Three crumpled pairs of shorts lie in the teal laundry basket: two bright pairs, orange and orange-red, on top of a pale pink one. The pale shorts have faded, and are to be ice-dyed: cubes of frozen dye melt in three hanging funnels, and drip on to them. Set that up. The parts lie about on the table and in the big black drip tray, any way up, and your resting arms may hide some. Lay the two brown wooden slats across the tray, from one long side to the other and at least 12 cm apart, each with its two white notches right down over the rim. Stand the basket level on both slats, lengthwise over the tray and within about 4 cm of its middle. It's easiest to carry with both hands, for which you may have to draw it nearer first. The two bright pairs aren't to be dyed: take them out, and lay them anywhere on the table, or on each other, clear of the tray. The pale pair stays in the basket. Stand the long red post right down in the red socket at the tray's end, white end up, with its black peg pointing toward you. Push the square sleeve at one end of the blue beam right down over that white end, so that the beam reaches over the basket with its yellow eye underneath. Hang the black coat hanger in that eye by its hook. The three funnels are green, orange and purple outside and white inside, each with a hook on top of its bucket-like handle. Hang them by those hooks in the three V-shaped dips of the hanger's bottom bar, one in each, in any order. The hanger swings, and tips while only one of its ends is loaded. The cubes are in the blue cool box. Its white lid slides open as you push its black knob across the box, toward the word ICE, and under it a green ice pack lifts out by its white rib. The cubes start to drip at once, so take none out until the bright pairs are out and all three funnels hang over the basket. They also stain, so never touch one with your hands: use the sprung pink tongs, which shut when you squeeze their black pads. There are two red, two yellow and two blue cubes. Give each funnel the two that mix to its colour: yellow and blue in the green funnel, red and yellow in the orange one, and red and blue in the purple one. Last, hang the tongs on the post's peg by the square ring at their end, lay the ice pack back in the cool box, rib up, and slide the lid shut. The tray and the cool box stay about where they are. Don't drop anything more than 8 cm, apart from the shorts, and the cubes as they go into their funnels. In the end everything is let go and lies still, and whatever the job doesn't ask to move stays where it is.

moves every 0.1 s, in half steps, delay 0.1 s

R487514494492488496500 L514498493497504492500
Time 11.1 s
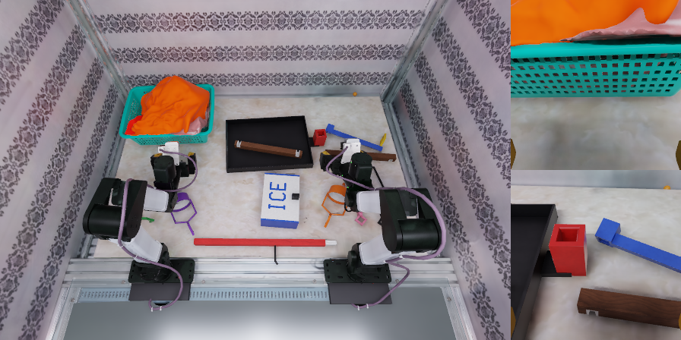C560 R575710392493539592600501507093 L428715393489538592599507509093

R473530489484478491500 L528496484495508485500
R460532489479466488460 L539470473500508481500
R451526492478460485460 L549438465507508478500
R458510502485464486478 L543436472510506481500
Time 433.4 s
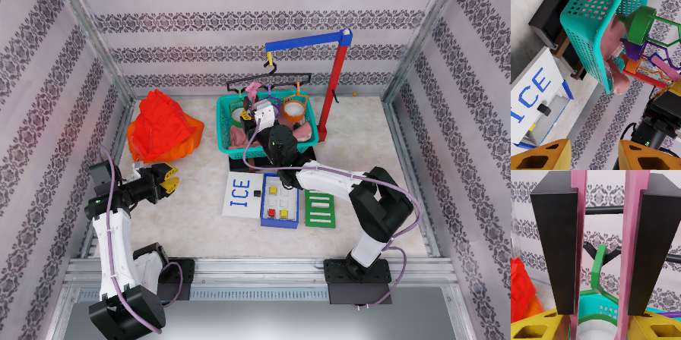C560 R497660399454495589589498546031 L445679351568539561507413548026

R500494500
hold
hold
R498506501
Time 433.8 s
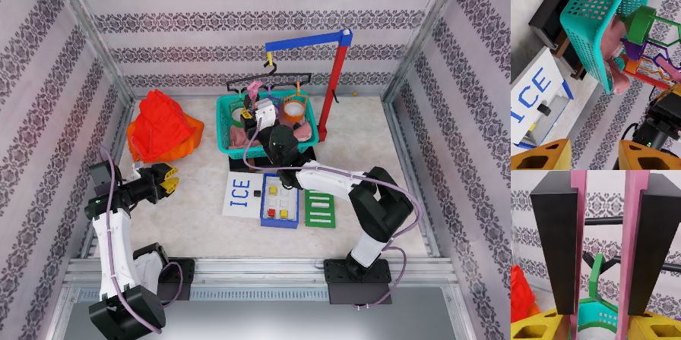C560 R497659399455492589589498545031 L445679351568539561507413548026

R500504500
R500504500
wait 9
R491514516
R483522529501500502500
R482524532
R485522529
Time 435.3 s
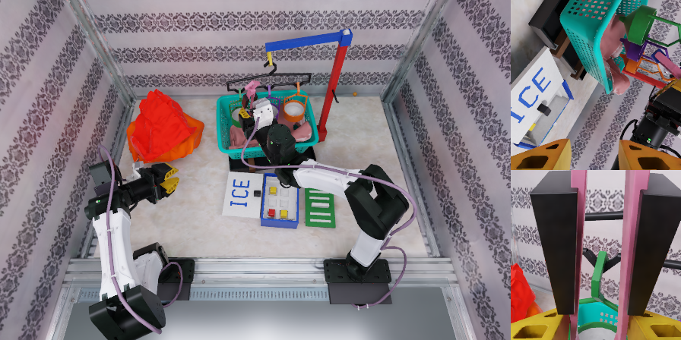C560 R495661401455494589589498545031 L445679351568539561507413548026

R490506525505498507500
R492490524508498510500
R496486518508498510500
R496490514507498508500
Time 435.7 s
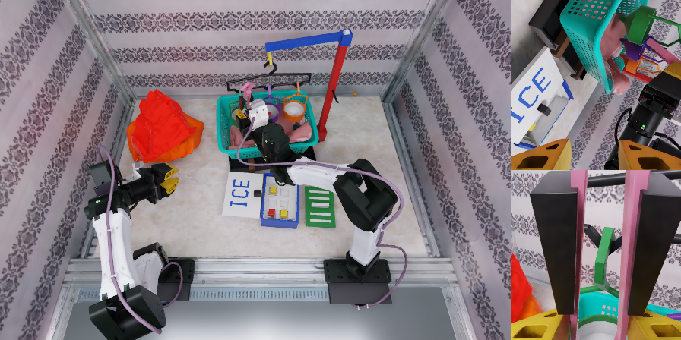C560 R493666405455496589589499545031 L445679351568539561507413548026

R496492512508498506500
R494494513508498506500
R495498515506498506500
R496498514506500506500
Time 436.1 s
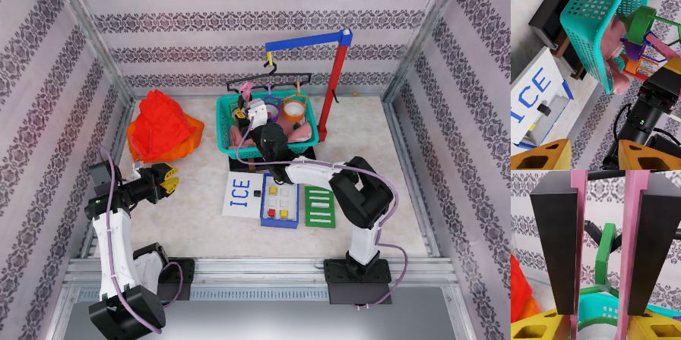C560 R492668406455496589589499545031 L445679351568539561507413548026

R498492511508500506500
R501488508508500506500
R502484506508500506500
R504482505508500506500
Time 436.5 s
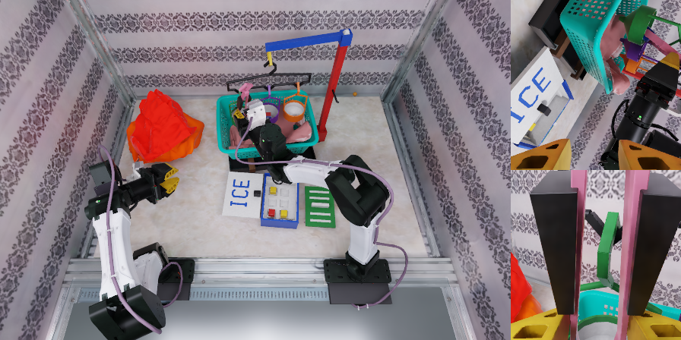C560 R491669407455496589589499545031 L445679351568539561507413548026

R502484506506500506500
R502484506506500506500
R501488504506498504500
R501492502
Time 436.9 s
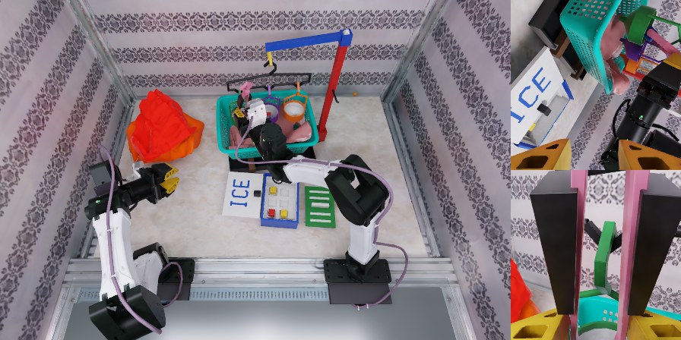C560 R492667408455493589589500545031 L445679351568539561507413548026

hold
hold
R499504498
R499504498
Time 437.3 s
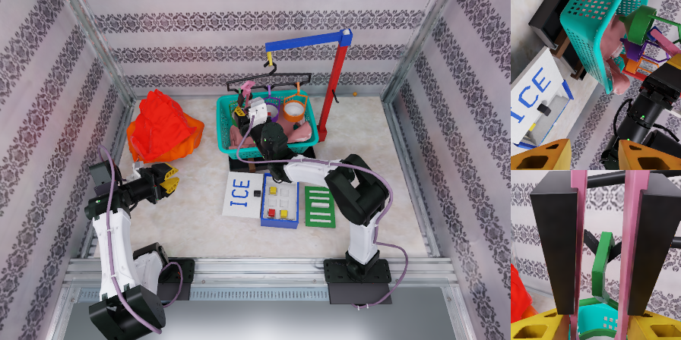C560 R492667408454491588589500546031 L445679351568539561507413548026

R500504500
R500504500
R500504500
R500504500
R500504500
R500504500
R500504500
R500504500
R500504500
R500504500
R500504500
R500504500
R500504500
R500504500
R500504500499502498510
R500504500499502498510
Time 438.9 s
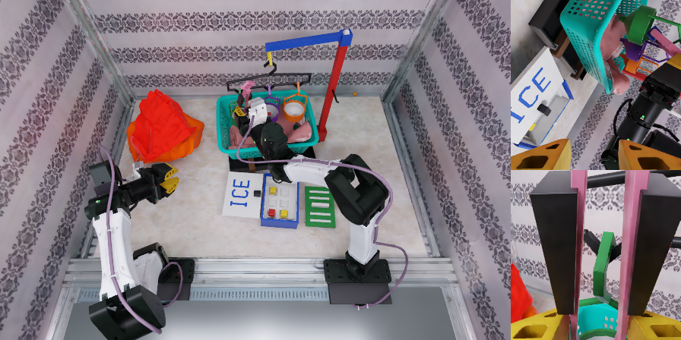C560 R492667408454491588589500546033 L445679351568539561507413548026

R500504500499502498506
hold
R510498486497502497500
R520492474494504494500
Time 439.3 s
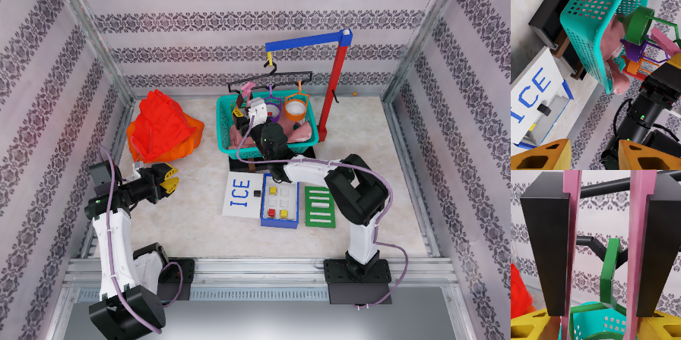C560 R492667408454491588589500546041 L445679351568539561507413548026

R524484455494498489500
R524466436494494489500
R523448415498480488500
R518448400499468485500
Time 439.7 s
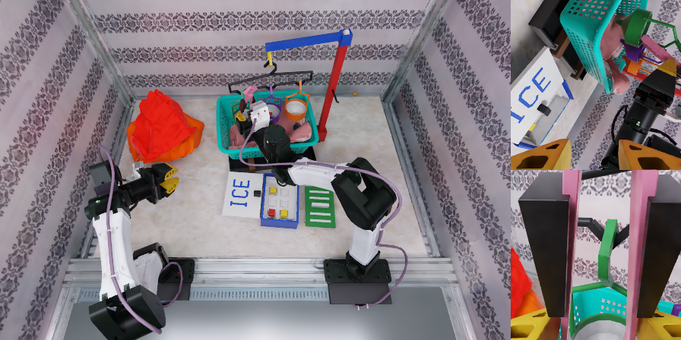C560 R495666402452498588588498548042 L445679351568539561507413548026

R514468419499470485500
R509494425495464480500
R510518426490458478500
R509534418487452475500
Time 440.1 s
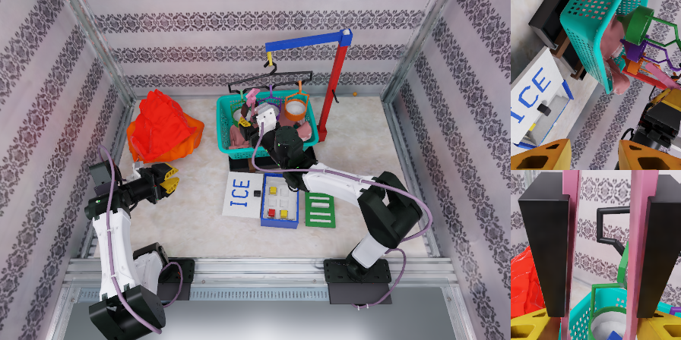C560 R496662393441501581580495559042 L445679351568539561507413548026

R513530417488448477500
R505522418491446480500
R498524416490444482500
R495526419490444484500
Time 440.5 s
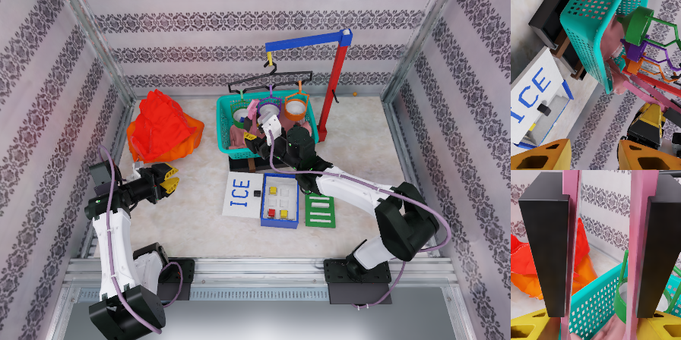C560 R497667383423514563563493578042 L445679351568539561507413548026

R495528421491442486500
R508536427490442484500
R519542429490442484500
R540548435490448482500
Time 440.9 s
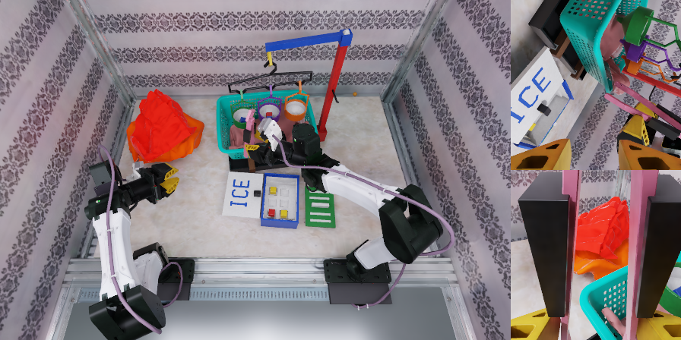C560 R497673377413522544544494590042 L445679351568539561507413548026

R554552438490450482500
R548542443491460486500
R551526435493460487500
R554514426495458491500
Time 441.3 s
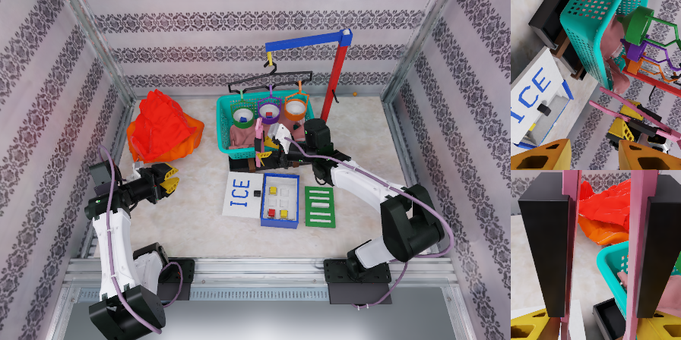C560 R505681374409532525526497597042 L445679351568539561507413548026

R550520427495462493500
R541522437499470498500
R523524441501474502500
R517526445499478503500
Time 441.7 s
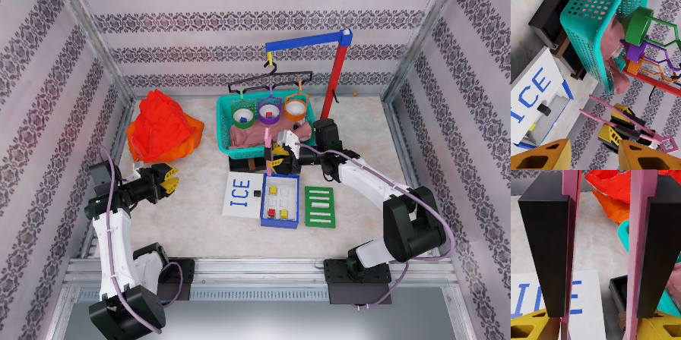C560 R511685370408535515515498599042 L445679351568539561507413548026

R514526457496484501500
R509522465497488503500
R506524468496490501500
R505526473496492501500
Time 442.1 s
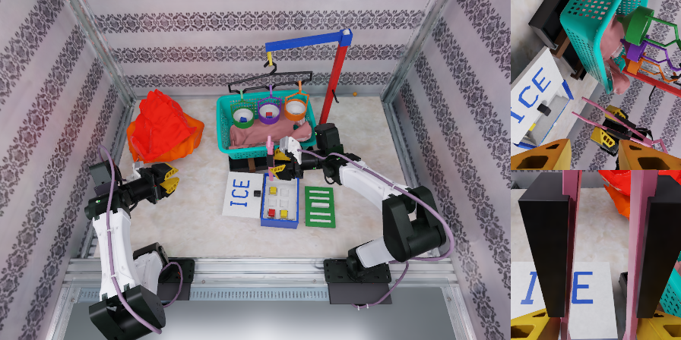C560 R513689366407536510511498599042 L445679351568539562507413548026

R503520478499492503500
R502522480499492504500
R502524482498492505500
R502520482498494505500
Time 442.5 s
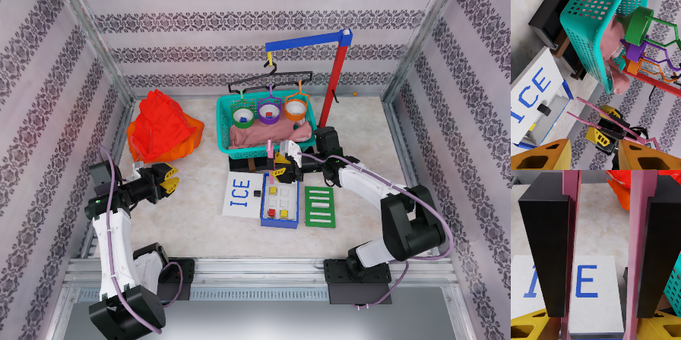C560 R513692365407536510510499599042 L445679351568539561507413548026

R502510482499494504500
R502504482499494504500
R503502484499494503500
R502502482497494503500
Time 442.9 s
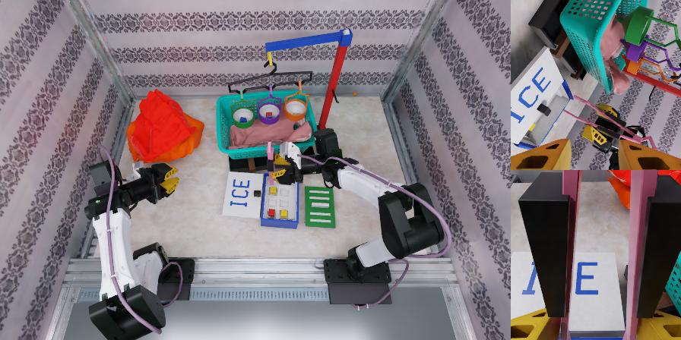C560 R513693366407536510510498599042 L445679351568539562507413548026

R502502482497494503500
R503504484497494503500
R502502489
R502498493
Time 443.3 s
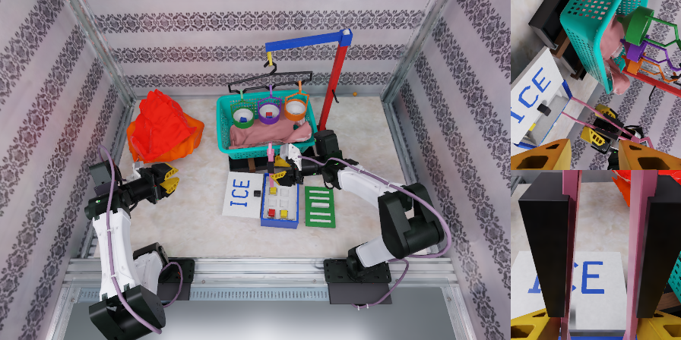C560 R513694364407535508508500600042 L445679351568539562507413548026

R501498496
hold
hold
hold
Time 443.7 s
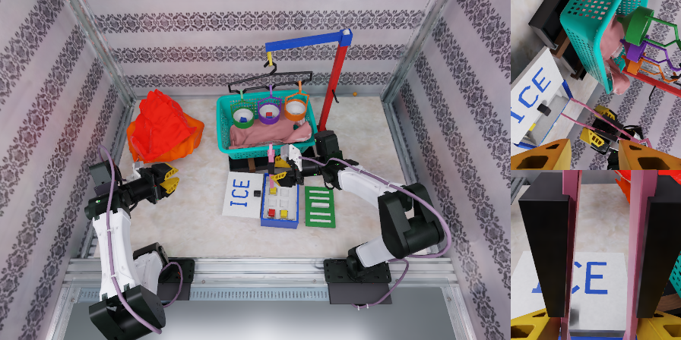C560 R513694363406534507507500600042 L445679351568539562507413548026

hold
R501508502
R501518502504500499500
R501530504
R500536506
R499542509501500497500
R499544509
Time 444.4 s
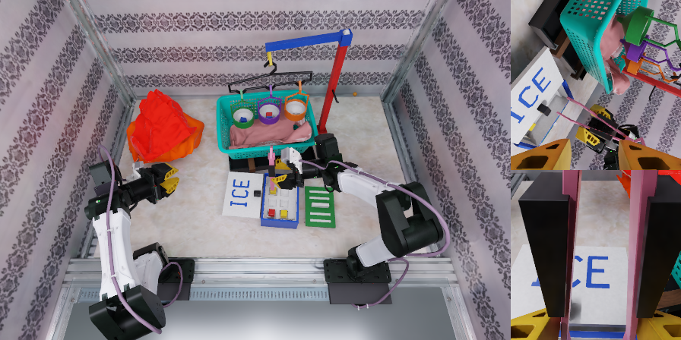C560 R514698363406535507507499600042 L445679351568539562507413548026

R499544509
R501544508501502497500
R501544508
R501542508
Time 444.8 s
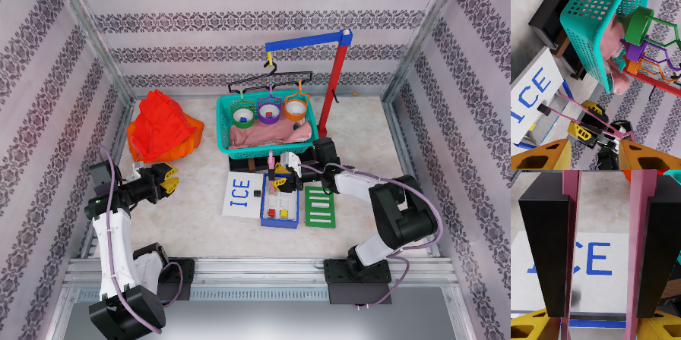C560 R514703363407535506506499600042 L445679351568539562507413548026

R500540511501500497500
R500536511
R500532511
R499522509
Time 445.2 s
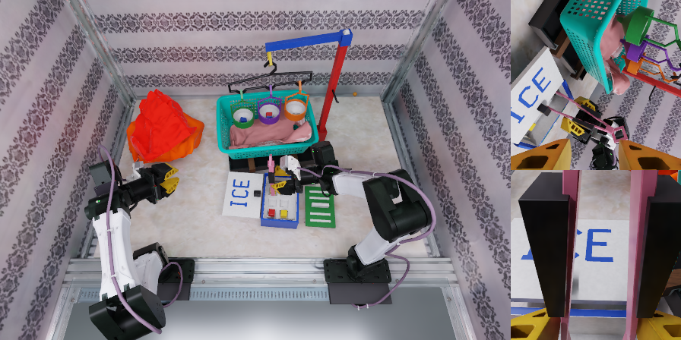C560 R514708363407536506506500600042 L445679351568539562507413548026

R500524506
R500524506
R499530504501502497500
R499530504
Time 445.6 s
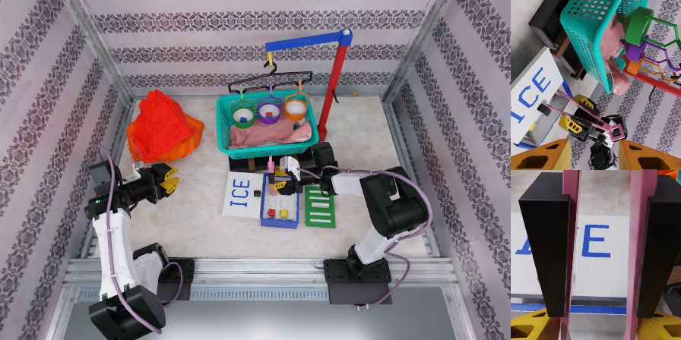C560 R514711364407536506506498600042 L445679351568539562507413548026

R499524504
R500518506
R499514504
R499516504
